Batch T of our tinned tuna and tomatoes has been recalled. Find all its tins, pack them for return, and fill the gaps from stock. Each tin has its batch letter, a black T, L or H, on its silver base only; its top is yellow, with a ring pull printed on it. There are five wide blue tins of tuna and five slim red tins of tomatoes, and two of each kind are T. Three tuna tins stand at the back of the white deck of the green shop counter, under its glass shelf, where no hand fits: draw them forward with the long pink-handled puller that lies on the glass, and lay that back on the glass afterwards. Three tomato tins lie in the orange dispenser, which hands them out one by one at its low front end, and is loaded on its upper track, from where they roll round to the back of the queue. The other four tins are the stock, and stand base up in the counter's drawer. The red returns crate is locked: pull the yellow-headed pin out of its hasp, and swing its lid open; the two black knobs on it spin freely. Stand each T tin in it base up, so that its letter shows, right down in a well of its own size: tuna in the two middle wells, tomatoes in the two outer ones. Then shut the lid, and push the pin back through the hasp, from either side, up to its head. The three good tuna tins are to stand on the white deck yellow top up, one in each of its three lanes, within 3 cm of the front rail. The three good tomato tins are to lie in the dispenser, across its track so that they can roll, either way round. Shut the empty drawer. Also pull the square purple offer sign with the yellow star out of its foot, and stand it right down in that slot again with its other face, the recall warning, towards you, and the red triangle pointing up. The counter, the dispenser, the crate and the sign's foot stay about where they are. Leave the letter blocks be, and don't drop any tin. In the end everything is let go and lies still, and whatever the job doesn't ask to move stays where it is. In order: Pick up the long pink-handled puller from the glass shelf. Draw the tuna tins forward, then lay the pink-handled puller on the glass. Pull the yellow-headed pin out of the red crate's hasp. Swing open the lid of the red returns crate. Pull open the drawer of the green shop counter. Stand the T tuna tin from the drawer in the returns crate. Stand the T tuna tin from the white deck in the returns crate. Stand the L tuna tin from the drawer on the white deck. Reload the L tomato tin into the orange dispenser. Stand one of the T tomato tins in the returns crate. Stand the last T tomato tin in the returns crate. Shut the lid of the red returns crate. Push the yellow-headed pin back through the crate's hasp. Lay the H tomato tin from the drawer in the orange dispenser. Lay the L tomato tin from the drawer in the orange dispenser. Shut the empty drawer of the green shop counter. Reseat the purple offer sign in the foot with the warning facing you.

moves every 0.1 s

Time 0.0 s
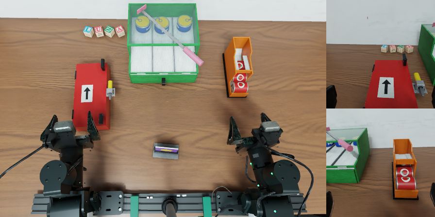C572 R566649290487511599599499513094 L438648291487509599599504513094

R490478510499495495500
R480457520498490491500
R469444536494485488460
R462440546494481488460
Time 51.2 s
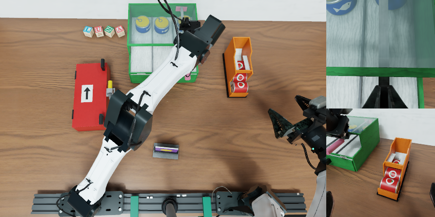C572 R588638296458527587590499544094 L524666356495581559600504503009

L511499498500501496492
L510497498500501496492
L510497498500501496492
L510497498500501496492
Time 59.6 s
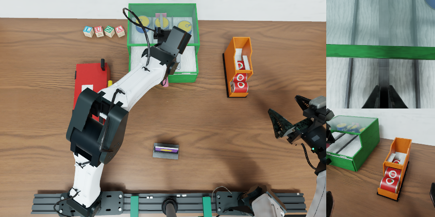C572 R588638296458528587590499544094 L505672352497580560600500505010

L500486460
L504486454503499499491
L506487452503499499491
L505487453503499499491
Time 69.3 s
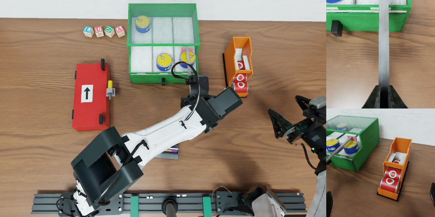C572 R588638296458528587590499544094 L529670311496579561600501504010

L500504498
L500503498
L501502499
L501502499
L501502499
L501502499
L501502499
L501502499
L501501499
L501501499
L501501499
L502501499
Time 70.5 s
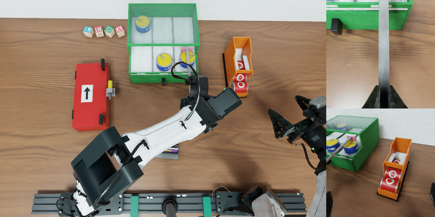C572 R588638296458528587590499544094 L529670311496580560600501504010

L499490516
L497478535500501499491
L475476535502501498491
L451476530505501497491
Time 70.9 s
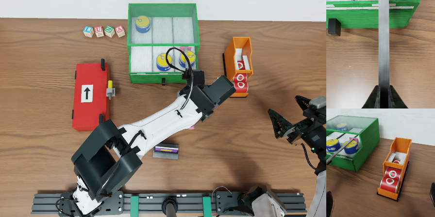C572 R588638296458528587590499544094 L527672314498585552600501502010

L434473522509501499491
L427468519509500499491
L429468522510500500491
L429464524512500501491
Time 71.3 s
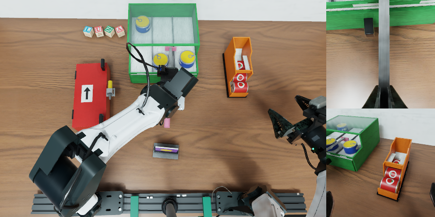C572 R588638296458528587590499544094 L508672315510588547599493492009

L418462530514495503492
L407462536515490506492
L420473555513485510492
L435487570509483514492
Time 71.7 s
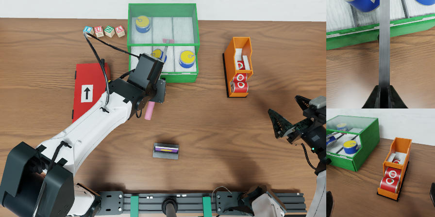C572 R588638296458528587590499544094 L498665322525585546596483478009

L441489583510478516492
L444490582510476516491
L442490574510475516491
L437489573511474517492
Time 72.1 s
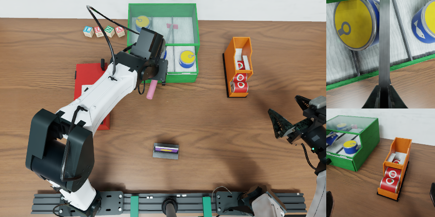C572 R588638296458528587590499544094 L501665339529585545595481475009

L431486569512473518492
L425485565512473519492
L429494550511473519492
L434503536511472520492
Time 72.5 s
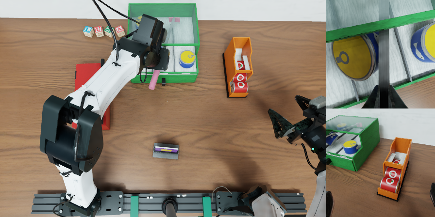C572 R588638296458528587590499544094 L503665346531585543594478475009

L432502532511472520492
L431502532510472521491
L431502531510472521491
L431501531510472521491
L431501531510472521491
L431501531510472521492
L431501531510472521492
L431502531510473521492
L431501531510473521492
L431502531510473521492
L431501531510473521492
L431502531510473521492
L431501531510473521492
L500500500500500500492
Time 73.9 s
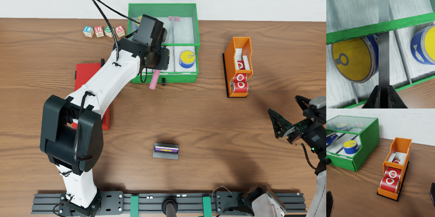C572 R588638296458528587590499544094 L503665346531585543594478475009

hold
L497500502
L491494509505496504491
L488489513507494505491
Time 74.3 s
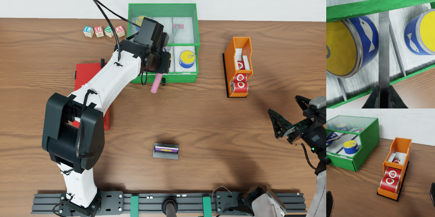C572 R588638296458528587590499544094 L505668343537586536592472473010

L487488514508494506491
L486488515508494506491
L487488514508494506491
L488488514507494506491
L488489512507495505491
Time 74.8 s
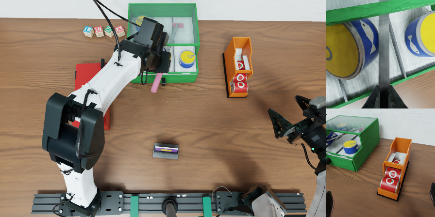C572 R588638296458528587590499544094 L505668344536585538592473473010

L488489511506495505491
L489490510506495505491
L489491508504496505491
L489491507504496504491
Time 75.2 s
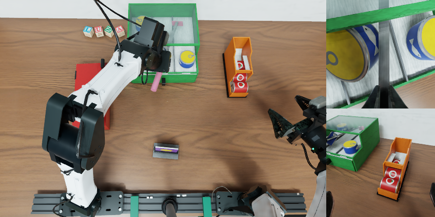C572 R588638296458528587590499544094 L505668345534585540593475473010

L490491507504496503491
L492493505503497502491
L494497504501498501491
L497500502
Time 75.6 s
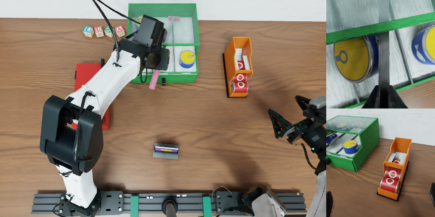C572 R588638296458528587590499544094 L503665346530585544595479475010

hold
hold
hold
L501492508504495502491
L501482516509491506491
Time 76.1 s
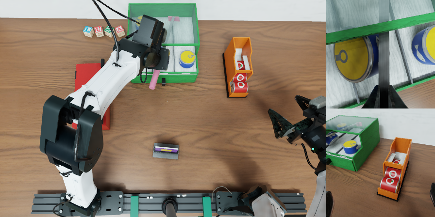C572 R588638296458528587590499544094 L503665346529585544595480476010

L504483516510489508491
L507483517511488508491
L509486515510489506491
L511489513508490505491
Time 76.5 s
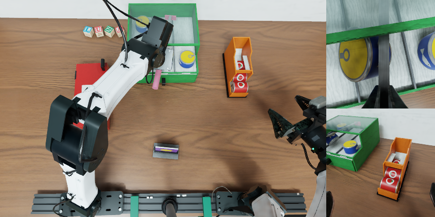C572 R588638296458528587590499544094 L503665347518586548598489483010

L513490512507492504491
L516491511507493504491
L519492510507493503492
L521493508507493503491
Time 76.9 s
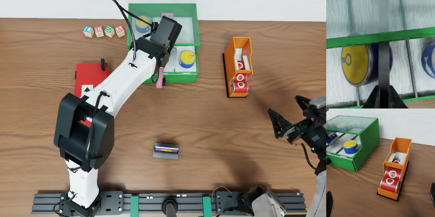C572 R588638296458528587590499544094 L504665348509586551599495490010

L522490508507493503491
L522486507507493504491
L523497501504497501491
L524507497502501497491
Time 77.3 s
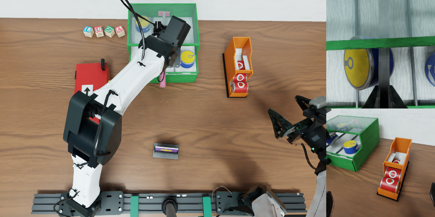C572 R588638296458528587590499544094 L505665350500585552600501498010

L523507496501503496491
L522507495501504497491
L521507494501505497491
L521507494501505498491
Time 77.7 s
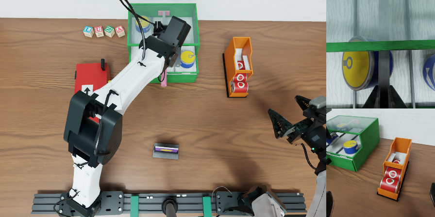C572 R588638296458528587590499544094 L505666350501585553600499499010

L520506493500505498491
L520506493500505498491
L519506493500505498491
L516505492499504499491
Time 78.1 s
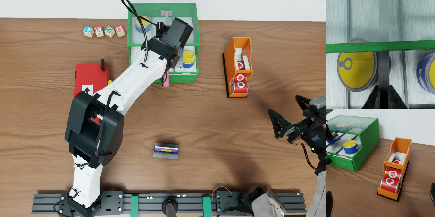C572 R588638296458528587590499544094 L508666350503583555600498497009

L511505493498503500491
L505505495498502500492
L500505497
L498505498
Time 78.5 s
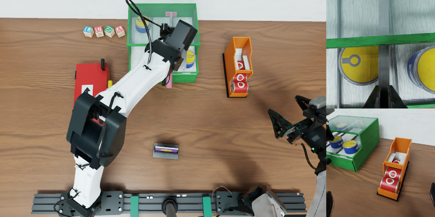C572 R588638296458528587590499544094 L511666349504583555600498495009

L499505498
L499505498
L499505498
L498504498
L498504499
L499502500
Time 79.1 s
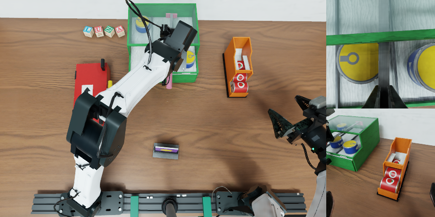C572 R588638296458528587590499544094 L511667348505584554600497495009

hold
hold
L496489490502497500492
L493477479505495500492
L492475470506493500492
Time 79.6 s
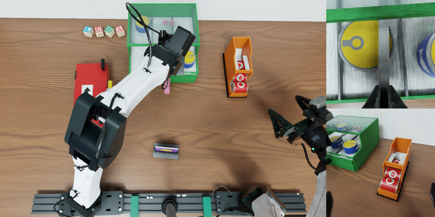C572 R588638296458528587590499544094 L508670343502586551600500496009

L497466470509492498492
L500467470509492497492
L497476470507491497492
L495483468506491498492
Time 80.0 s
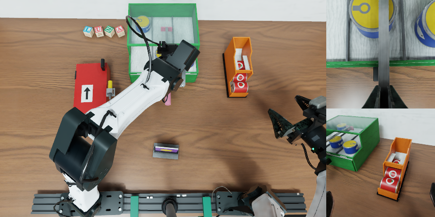C572 R588638296458528587590499544094 L508667332499585552600500500009

L494485467505491499492
L493479468507490499492
L490473469508490499492
L497487481505492499492
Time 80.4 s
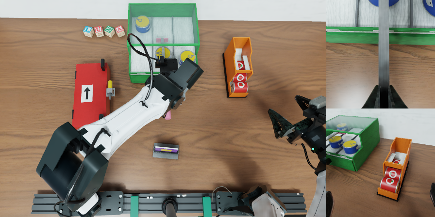C572 R588638296458528587590499544094 L506666320496585553600502506009

L505503493501495498491
L505507499500497498491
L504506500
L503502500
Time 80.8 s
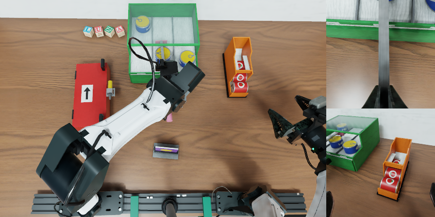C572 R588638296458528587590499544094 L507667319495585552600501508010

L503500500
L503500500
L502500499
L502500499
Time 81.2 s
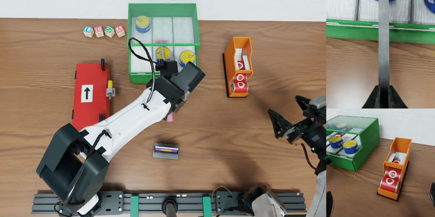C572 R588638296458528587590499544094 L507667319496585552600500509010

hold
hold
hold
hold
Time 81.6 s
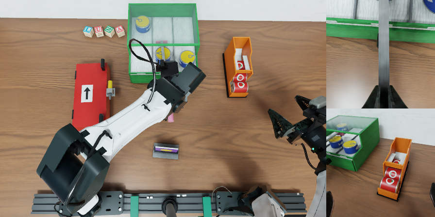C572 R588638296458528587590499544094 L508668319496585552600499509010

hold
L500506501501500501491
L501513502502499500491
L500512501
L498508499
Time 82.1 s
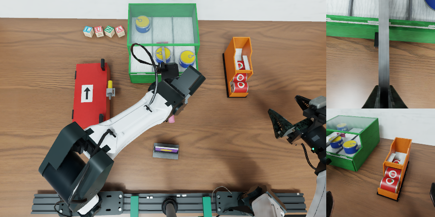C572 R588638296458528587590499544094 L509671319496584553600498509010

L498501500
hold
L498494497502499501491
L497488494504499501491
